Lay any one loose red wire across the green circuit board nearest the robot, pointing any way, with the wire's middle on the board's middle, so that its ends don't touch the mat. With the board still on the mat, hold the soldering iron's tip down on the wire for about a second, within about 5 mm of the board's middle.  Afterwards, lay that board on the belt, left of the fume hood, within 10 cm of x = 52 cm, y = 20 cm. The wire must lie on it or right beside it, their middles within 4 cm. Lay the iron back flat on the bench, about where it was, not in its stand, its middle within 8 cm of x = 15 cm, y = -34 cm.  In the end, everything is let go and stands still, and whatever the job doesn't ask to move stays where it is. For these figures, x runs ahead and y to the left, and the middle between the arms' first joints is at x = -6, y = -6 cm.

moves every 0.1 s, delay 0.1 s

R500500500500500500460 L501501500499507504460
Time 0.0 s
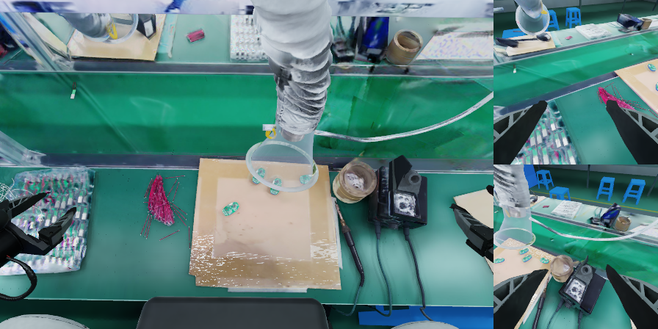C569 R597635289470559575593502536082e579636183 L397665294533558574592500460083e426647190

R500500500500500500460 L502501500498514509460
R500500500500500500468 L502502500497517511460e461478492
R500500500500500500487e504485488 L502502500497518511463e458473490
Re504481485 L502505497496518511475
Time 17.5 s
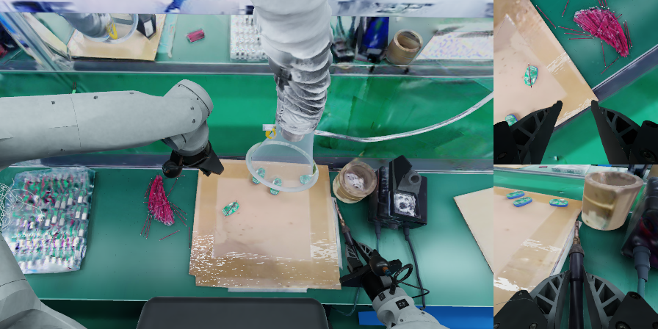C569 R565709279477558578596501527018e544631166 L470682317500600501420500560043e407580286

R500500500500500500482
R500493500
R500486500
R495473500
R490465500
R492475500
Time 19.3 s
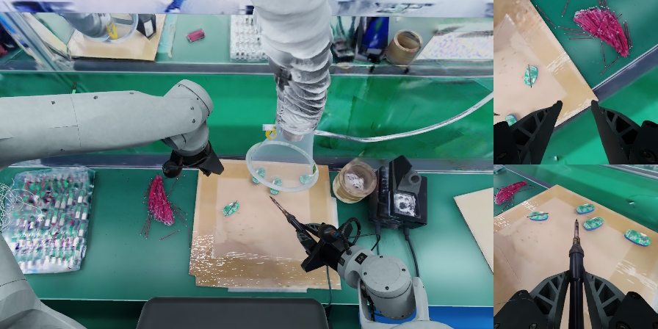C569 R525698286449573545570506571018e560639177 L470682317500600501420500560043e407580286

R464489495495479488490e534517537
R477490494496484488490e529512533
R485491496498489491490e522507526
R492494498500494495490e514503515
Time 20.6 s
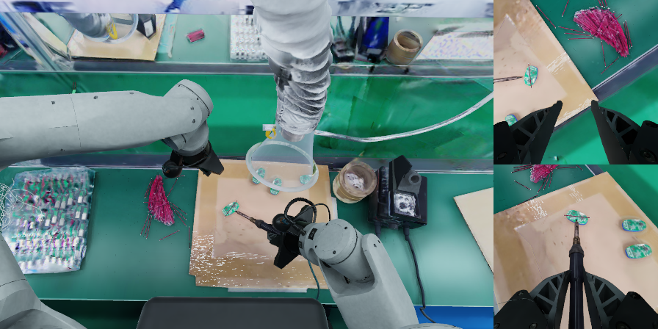C569 R510698285454585527551500586018e573647194 L470682317500600501420500560043e407580286

R497501503
hold
hold
hold
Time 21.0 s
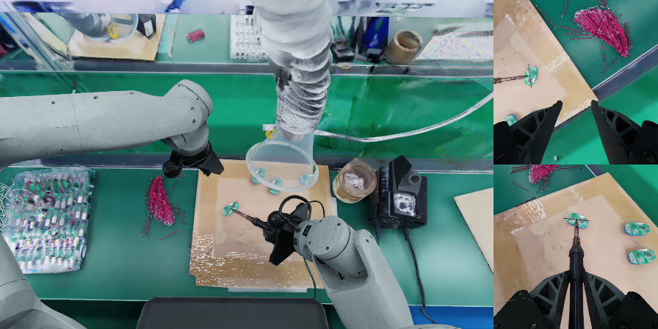C569 R510698286454585527551500586018e572648196 L470682317500600501420500560043e407580286

R500500502
R499501502
R500501502
R500501501e489503496
R500501501e486504495
R499502500
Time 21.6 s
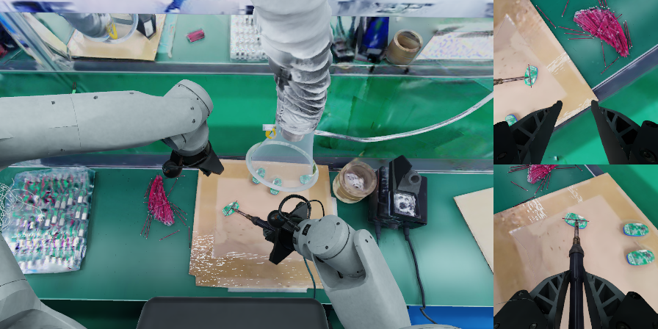C569 R510698286454585528551500586018e571649195 L470682317500600501420500560043e407580286

R500502500
R501502499
R501502499e492501497
Re492502497
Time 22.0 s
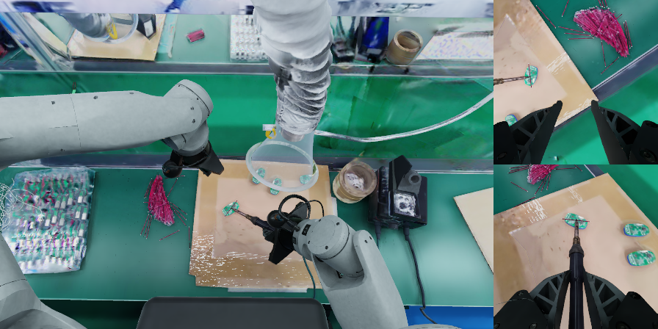C569 R509699286454584528551500586018e568650194 L470682317500600501420500560043e407580286

hold
hold
hold
hold
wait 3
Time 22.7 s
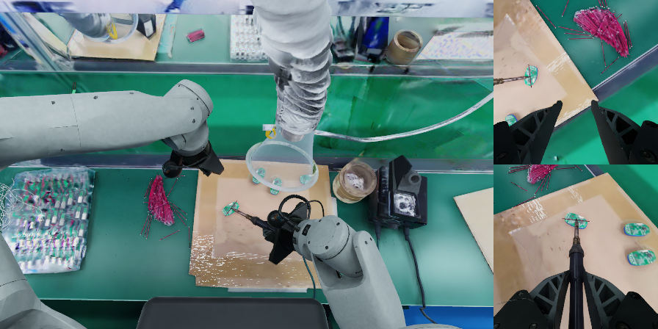C569 R509699286454584528551500586018e567650194 L470682317500600501420500560043e407580286

hold
R500501500e490502497
Re488502496
R500501500
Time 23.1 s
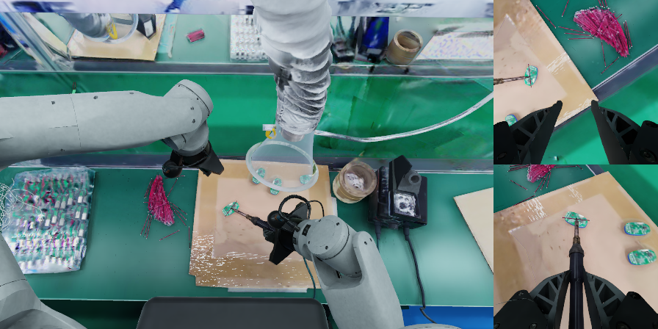C569 R510699286454585527551500586018e565650193 L470682317500600501420500560043e407580286

hold
hold
R500500500
Re493501498
R500497500e493501498
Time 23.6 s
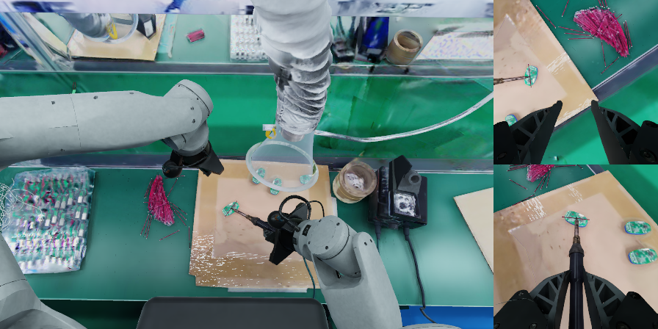C569 R510699286454585527551500586018e564650192 L470682317500600501420500560043e407580286

R500494500
R509482490
R519470481
R514479487
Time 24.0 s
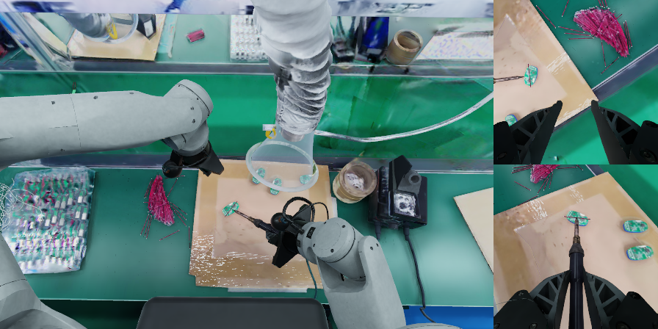C569 R514694282454585527551501586018e564649190 L470682317500600501420500560043e407580286

R504492497
R499497500
R499497500
R499498500
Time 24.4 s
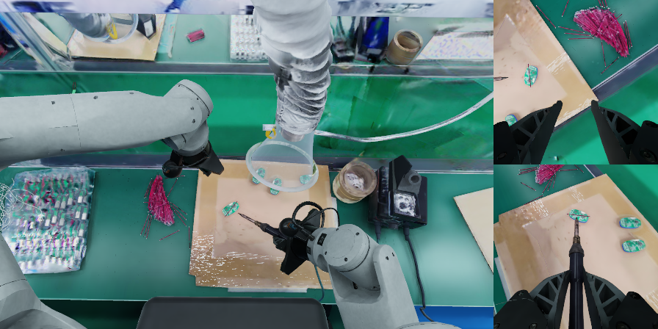C569 R515692281454585527552500586018e565646187 L470682317500600501420500560043e407580286

R498498501
R498498501
R498498501
R498498501
R498498501
R498498501
R499498501
R499498501
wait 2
R502501503500501501490e498500499
R507506506501503503490e492499495
R516513511502507506490e483497488
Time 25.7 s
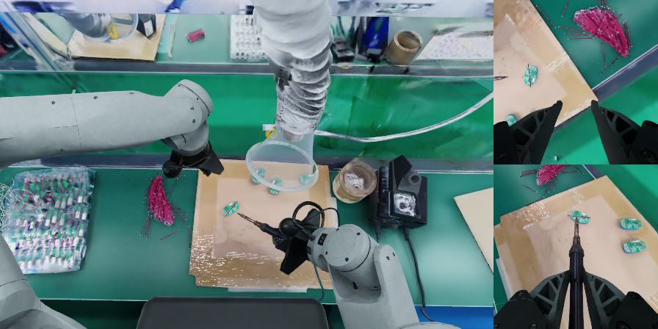C569 R515692282453583529552500585018e563646185 L470682317500600501420500560043e407580286

R526520511503512508490e476494482
R537524511504518509490e470491478
R548526507505522509490e466488477
R560526501507526509490e465486478
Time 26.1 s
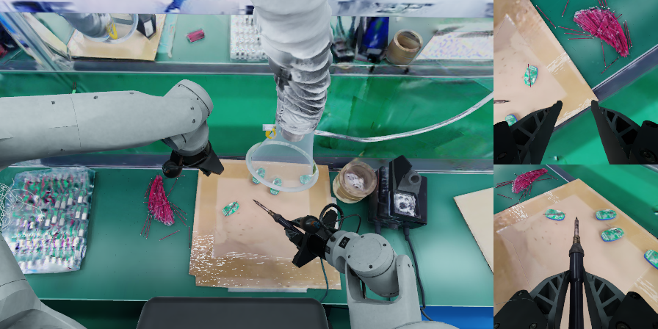C569 R528700288450573546569502572018e553643179 L470682317500600501420500560043e407580286

R570525492507529507490e465483479
R575522481506530504490e467482482
R571516475506528502490e472483485
R559512473505523500490e478486489
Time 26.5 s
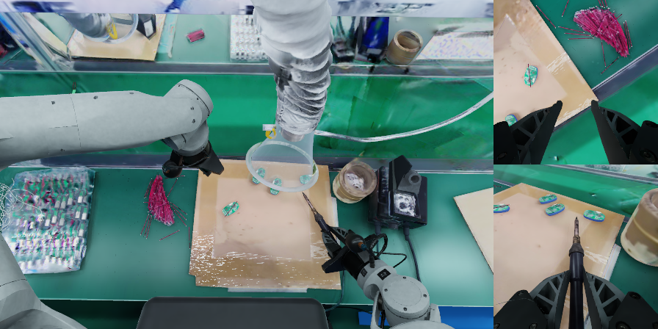C569 R556706284468562572592502539018e541638172 L470682317500600501420500560043e407580286

R538508479502515499490e486491494
R515504490500506500490e494496497
R503501497
hold
